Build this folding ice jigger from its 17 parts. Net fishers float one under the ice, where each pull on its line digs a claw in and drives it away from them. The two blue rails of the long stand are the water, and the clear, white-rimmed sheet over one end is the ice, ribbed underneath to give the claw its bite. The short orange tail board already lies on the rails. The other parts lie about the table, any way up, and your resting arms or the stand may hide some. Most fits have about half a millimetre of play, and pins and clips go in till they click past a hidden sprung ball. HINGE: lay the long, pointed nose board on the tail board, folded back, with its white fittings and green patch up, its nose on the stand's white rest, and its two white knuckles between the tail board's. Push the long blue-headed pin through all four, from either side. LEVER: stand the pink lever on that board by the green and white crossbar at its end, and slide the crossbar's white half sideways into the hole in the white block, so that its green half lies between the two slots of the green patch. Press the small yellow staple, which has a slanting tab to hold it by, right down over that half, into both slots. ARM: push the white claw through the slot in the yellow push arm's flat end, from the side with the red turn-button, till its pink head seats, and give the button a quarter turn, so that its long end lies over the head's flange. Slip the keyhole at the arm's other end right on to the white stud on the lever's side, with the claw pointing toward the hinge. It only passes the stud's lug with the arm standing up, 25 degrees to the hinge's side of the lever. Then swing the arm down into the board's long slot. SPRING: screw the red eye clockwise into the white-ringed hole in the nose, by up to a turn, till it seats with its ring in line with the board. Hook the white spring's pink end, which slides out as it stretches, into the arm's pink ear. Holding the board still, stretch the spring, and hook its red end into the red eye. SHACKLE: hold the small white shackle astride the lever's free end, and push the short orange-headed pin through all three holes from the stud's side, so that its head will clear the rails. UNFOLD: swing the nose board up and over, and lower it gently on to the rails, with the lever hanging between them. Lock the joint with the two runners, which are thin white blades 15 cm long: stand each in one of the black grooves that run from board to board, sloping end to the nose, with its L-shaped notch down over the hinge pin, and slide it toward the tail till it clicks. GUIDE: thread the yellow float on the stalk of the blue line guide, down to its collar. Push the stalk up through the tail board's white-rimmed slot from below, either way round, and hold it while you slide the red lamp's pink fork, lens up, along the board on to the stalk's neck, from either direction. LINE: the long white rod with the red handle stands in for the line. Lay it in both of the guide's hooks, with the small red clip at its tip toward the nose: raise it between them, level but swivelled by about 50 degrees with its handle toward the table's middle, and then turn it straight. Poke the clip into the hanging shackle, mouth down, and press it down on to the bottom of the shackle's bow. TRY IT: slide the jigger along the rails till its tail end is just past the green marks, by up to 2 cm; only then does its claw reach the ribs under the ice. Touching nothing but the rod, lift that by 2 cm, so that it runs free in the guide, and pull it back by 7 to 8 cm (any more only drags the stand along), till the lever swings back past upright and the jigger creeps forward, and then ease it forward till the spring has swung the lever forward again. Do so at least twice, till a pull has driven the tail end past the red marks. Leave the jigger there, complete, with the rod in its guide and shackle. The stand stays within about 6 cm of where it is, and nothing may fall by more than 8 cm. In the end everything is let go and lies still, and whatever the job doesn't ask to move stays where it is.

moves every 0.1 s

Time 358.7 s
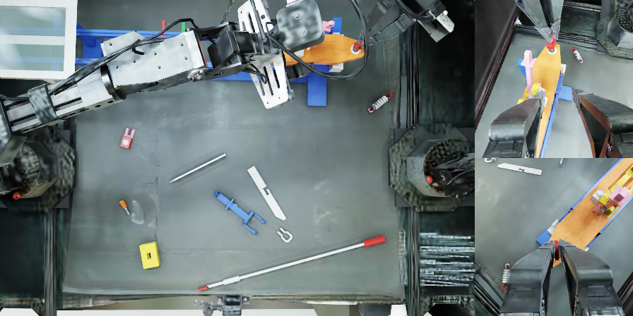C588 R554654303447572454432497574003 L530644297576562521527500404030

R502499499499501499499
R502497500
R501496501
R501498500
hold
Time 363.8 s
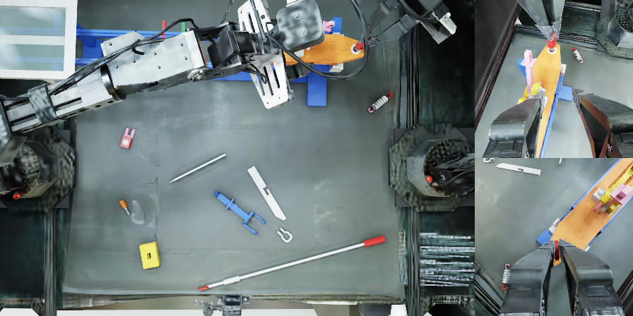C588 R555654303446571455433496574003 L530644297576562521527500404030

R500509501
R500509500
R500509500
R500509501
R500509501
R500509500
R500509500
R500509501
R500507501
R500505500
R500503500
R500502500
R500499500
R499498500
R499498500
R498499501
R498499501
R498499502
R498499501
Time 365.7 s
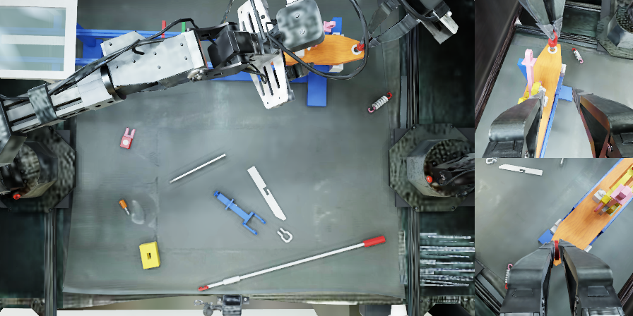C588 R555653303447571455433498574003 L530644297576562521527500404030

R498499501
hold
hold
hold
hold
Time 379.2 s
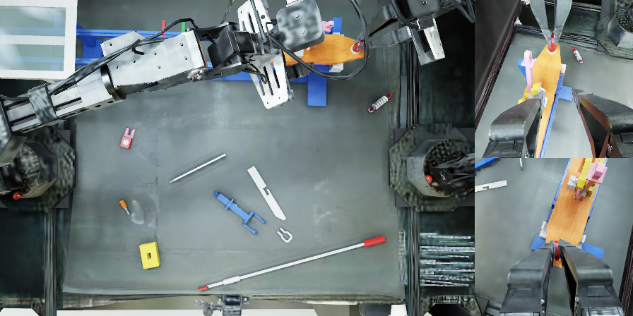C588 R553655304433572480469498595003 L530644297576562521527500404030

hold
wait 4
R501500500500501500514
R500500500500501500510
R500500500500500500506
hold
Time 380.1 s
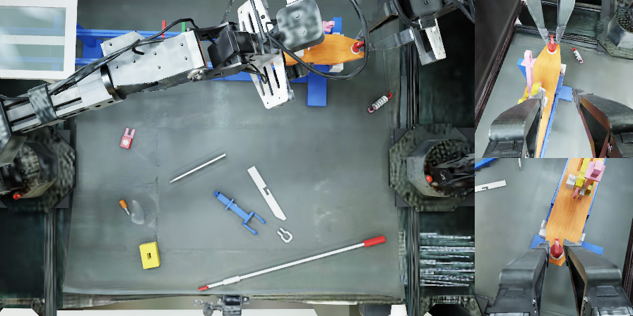C588 R554655304433571480470498595012 L530644297576562521527500404030

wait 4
R500501500502500493500
R501501500504499486500
R499498500506498482500
R499497501507498481500
R500498501508498480500
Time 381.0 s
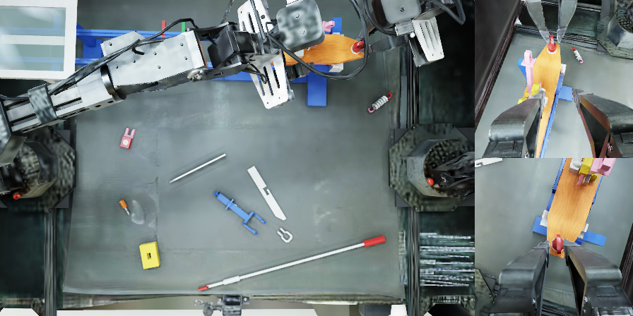C588 R555656304451586485470500595012 L530644297576562521527500404030

R500498502508498480500
R500498502507498480500
R501498503507498481500
R501497503508498481500
R500496503508498481500
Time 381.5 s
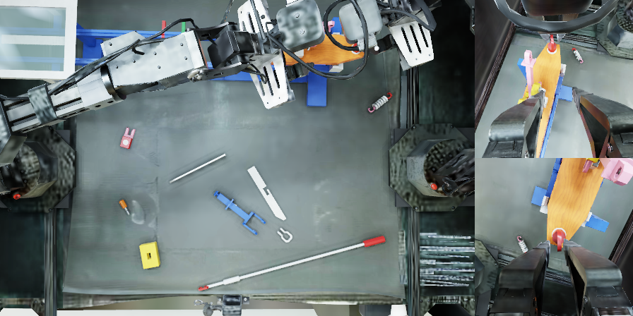C588 R556657304480598493469500595012 L530644297576562521527500404030

R500496502508498480500
R500496503508498480500
R500497502505498487500
R499496502503499495500
R499495503
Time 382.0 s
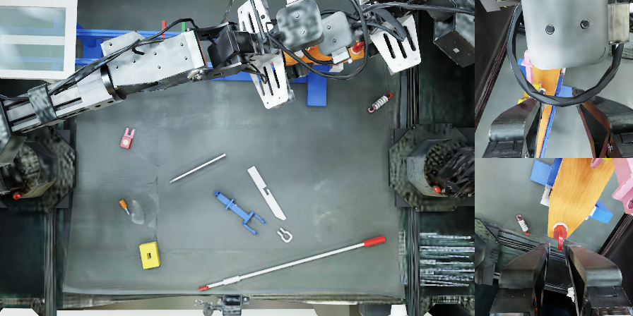C588 R557657304500600499467501594012 L530644297576562521527500404030

R498496503
R498496503
R498496502
R498497502
R499498501
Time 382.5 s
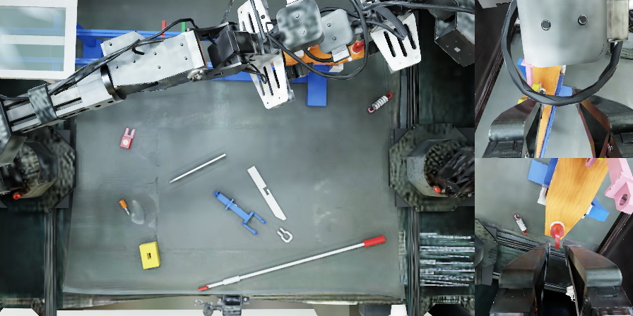C588 R557656305500600500467500595012 L530644297576562521527500404030

hold
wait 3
R498501499500501500500
R497501498500503501500
R497501499
hold
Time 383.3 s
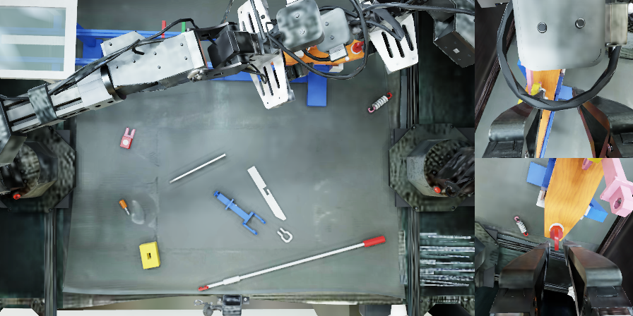C588 R556656305499600501470499595012 L530644297576562521527500404030

hold
hold
R499501500500500500488
R500501499500500500488
hold
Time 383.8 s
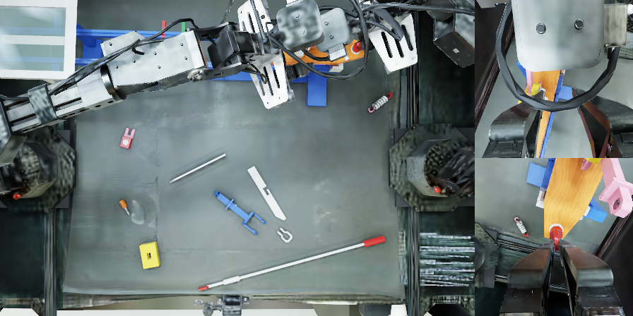C588 R556656305499600501470499595003 L530644297576562521527500404030

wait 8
R501500500500522500498
R501501500499545500499
R501501500499557500499
R501501501499559500499
R501502502499560500499
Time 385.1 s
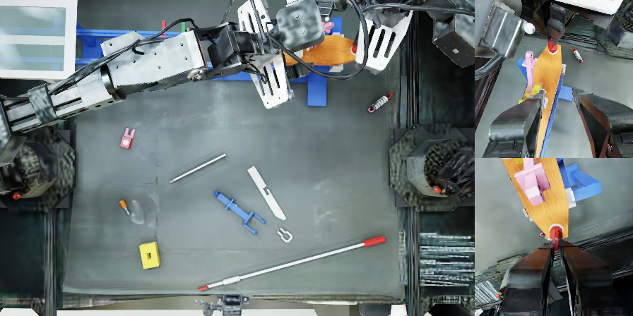C588 R555656304499600502535499594003 L530644297576562521527500404030

R501501502499560501499
R502502502498560501499
R502503502498560501499
R502505502498560501499
R502504502498560500499
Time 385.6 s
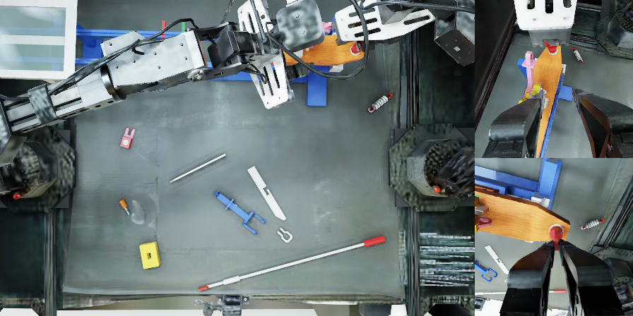C588 R555657304499600502599501513003 L530644297576562521527500404030

R502503501498560500499
R502502501498560500499
R503501502498560500499
R502500501499560500499
R502500501499560500499
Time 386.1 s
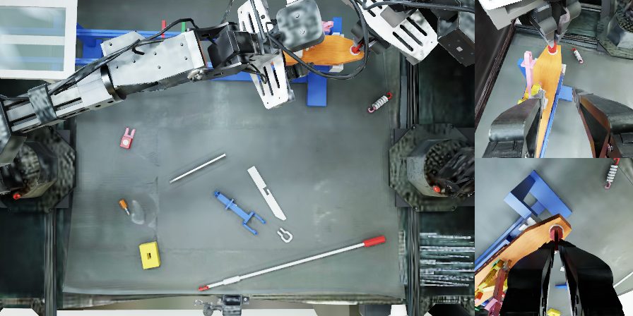C588 R555657305499600501565501424003 L530644297576562521527500404030

R503501501499560500499
R502500500499559501499
R502501500499559500499
R502500500500537500499
R503501500500514499499
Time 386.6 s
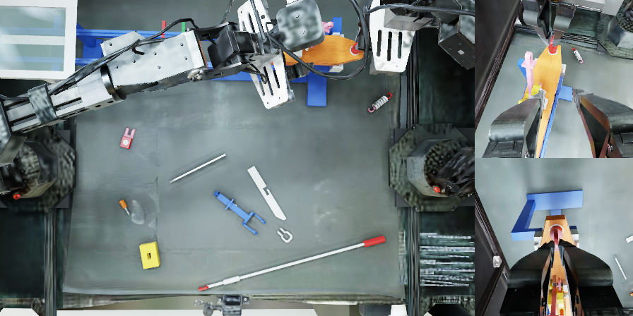C588 R555657305499600501490501401003 L530644297576562521527500404030

R503500500
R503500500
R500500500500500500499
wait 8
R500500500500500500515
R498500500500500501515
R498500500500500501510
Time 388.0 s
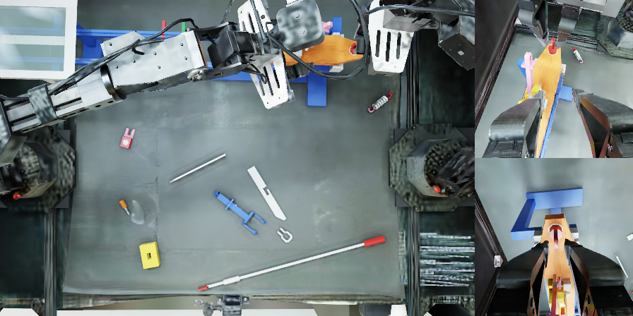C588 R554657305498600501489501401016 L530644297576562521527500404030

hold
hold
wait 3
R501477500500499500500
R501454500500497500500
R503458502499490501500
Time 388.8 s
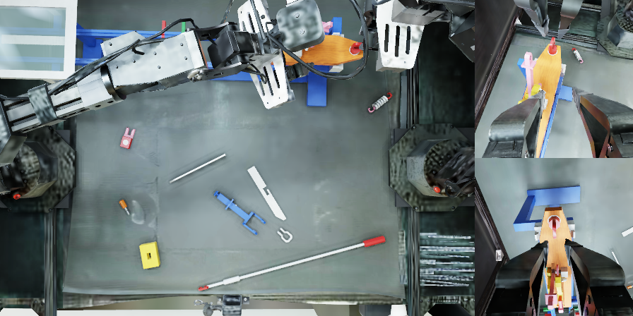C588 R555651304498600501490500400016 L530644297576562521527500404030

R505474504499483501500
R506490507498480501500
R508496509498480501500
R508501509498481501519
R508502509499481501519
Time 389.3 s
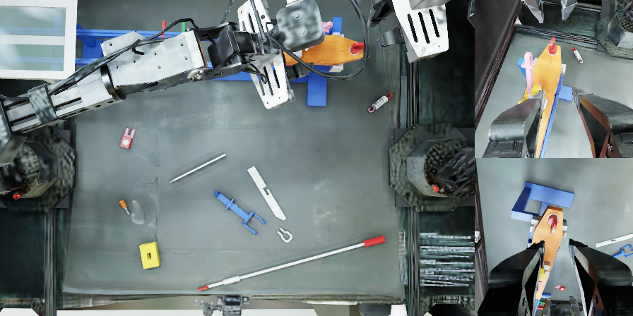C588 R557645305497600497526498403029 L530644297576562521527500404030

R508502507498480501511
R509504507498480501500
R509506506498481501500
R510507506498481502500
R510509505497481502500
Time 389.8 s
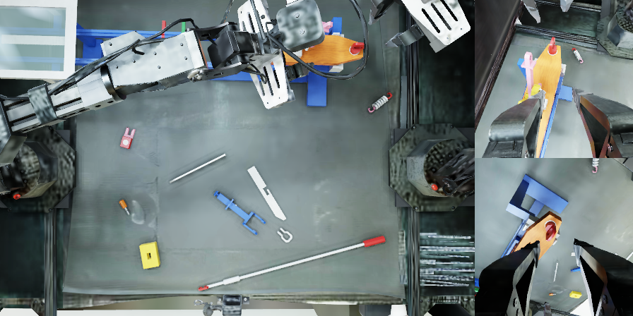C588 R560646306496600493557497418035 L530644297576562521527500404030

R511508505498481502500
R510508504498480502500
R510508504498480503500
R510509504498481503500
R510509504498481503500
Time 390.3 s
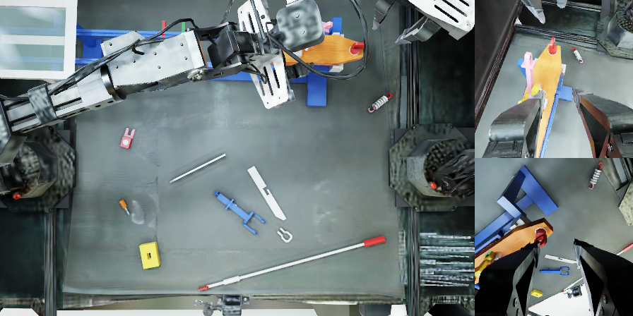C588 R564649307495599488581498442035 L530644297576562521527500404030

R510509503498481504500
R510509503498481504500
R510509503499481505500
R510509503499481505500
R510509502499481505500
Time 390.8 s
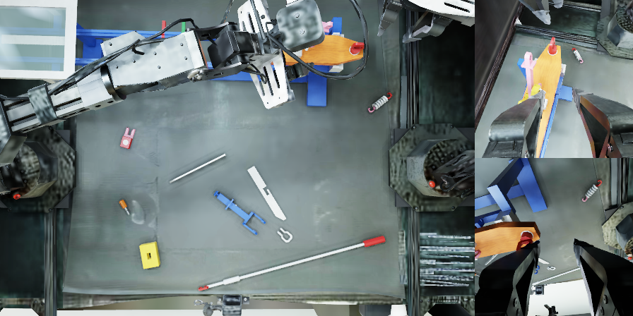C588 R568653307493598484596502471035 L530644297576562521527500404030

R511508502500481506500
R510509501500481506500
R510508501500481506500
R509508500500482506500
R508507501501485506500
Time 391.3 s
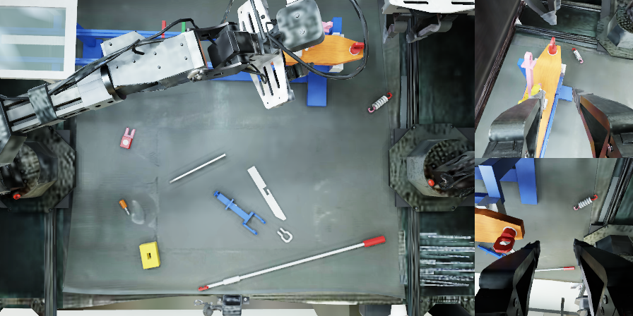C588 R571658307490597480599510503035 L530644297576562521527500404030

R507506500501488505500
R506505501501489505500
R507505501500489505500
R507505500500489505500
R505504500501492504500
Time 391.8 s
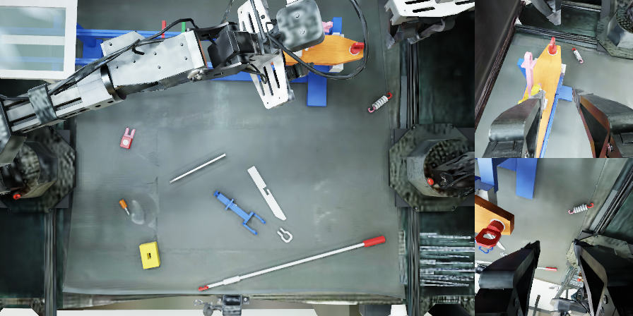C588 R574661307488597478596517522035 L530644297576562521527500404030

R503501501501497502500
R501499501
R501499501
R501499501
R501499501
R501499502
hold
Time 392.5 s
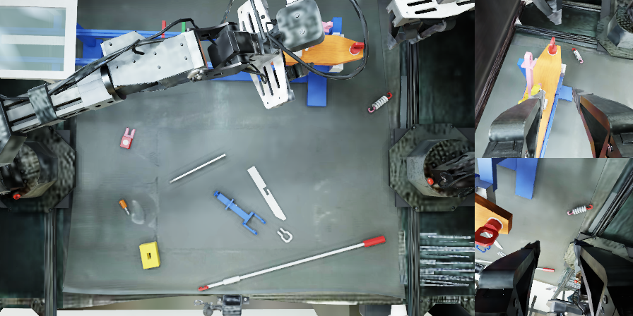C588 R574661307488597478596517524035 L530644297576562521527500404030

hold
hold
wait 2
R503503499500492503500
R506507498501485505500
R508511497501482506500
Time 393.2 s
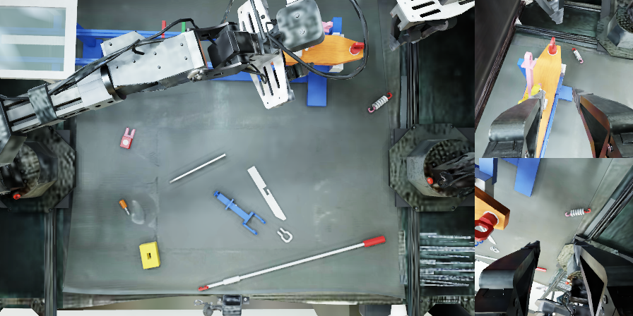C588 R576662307486596477591522536035 L530644297576562521527500404030

R507512497501481507500
R508512496501481507500
R508512496501481508500
R507513495501481508500
R508513495502482508500
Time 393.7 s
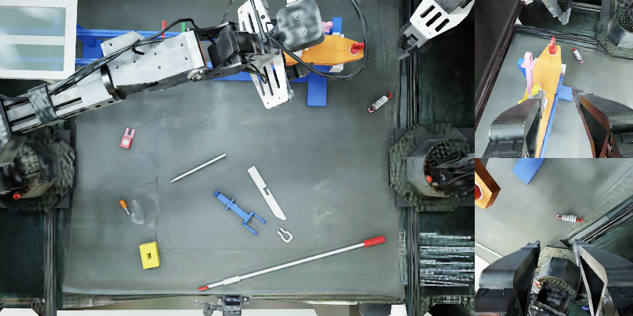C588 R579667305482595475574530560035 L530644297576562521527500404030

R507514495502482508500
R507514494502481508500
R506514493502481508500
R506514493502482508500
R506515493502482508500
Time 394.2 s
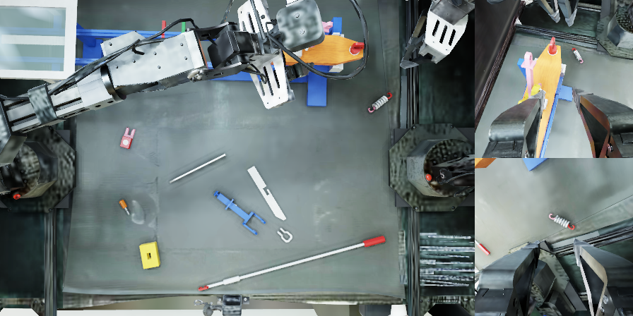C588 R583673303478594473544535583035 L530644297576562521527500404030

R507516493503482508500
R506515493503482509500
R506515493503482509500
R506516493503483509500
R505516492503483509500
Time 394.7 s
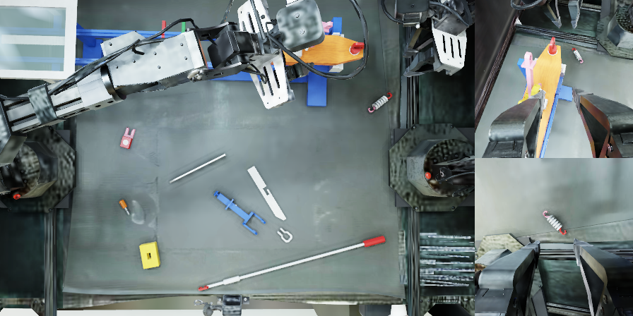C588 R586679301473592472512532594035 L530644297576562521527500404030

R505517491504482509500
R505517491504483509500
R505517491504483509500
R505518490504483509500
R504518490504483509500
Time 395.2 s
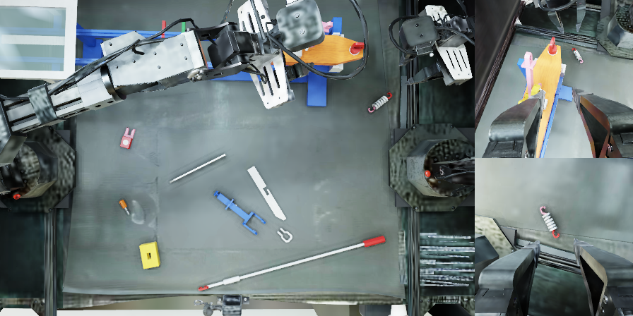C588 R588686298468591472479522595035 L530644297576562521527500404030

R504519489504483509500
R504520489504483509500
R504520489505484509500
R503522488505484509500
R503523488505484509500
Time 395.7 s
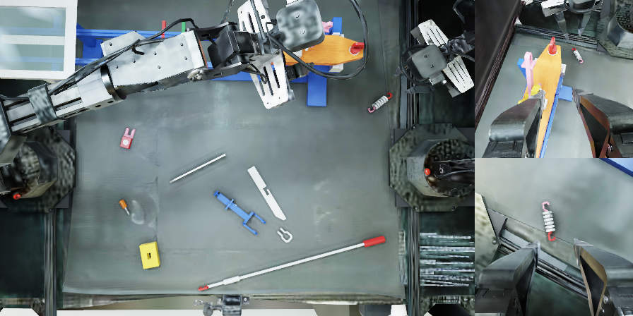C588 R590694295463589473450506586035 L530644297576562521527500404030

R502517491502490505500
R499516491499495503500
R497516491498497502500
R497516490498497502500
R497514490497497502500
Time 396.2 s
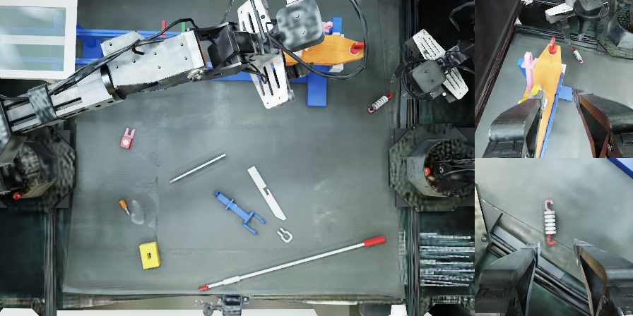C588 R591699294462589474442499582035 L530644297576562521527500404030

R496513491497497502500
R497512490497497501500
R497512490497498501500
R496512490497498501500
R497510491497498501500
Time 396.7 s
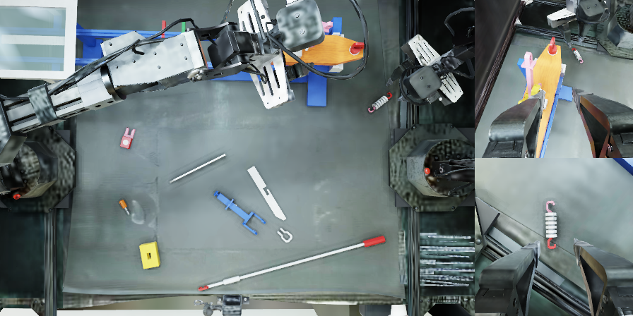C588 R590703293461588474440497580035 L530644297576562521527500404030

R497507492497498501500
R497505492496499501500
R497504492496499500500
R498504492496499500500
R498504492496499500500
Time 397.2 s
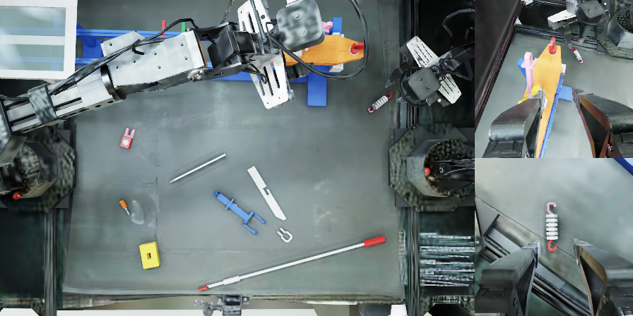C588 R590704292461588473439497579035 L530644297576562521527500404030

R498503494497499500500
R499501496
R499500497
hold
hold
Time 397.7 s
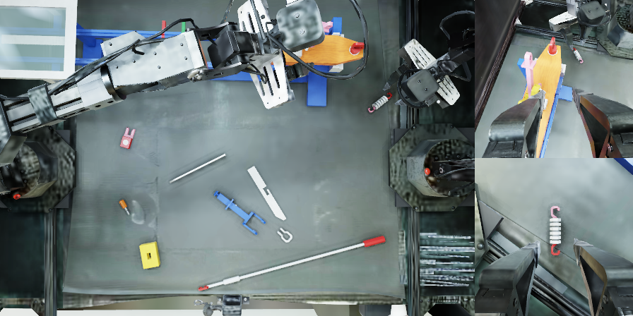C588 R589704291461587471438499579035 L530644297576562521527500404030

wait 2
R497507497
R494512496
R493514496
R494512496
R496510497
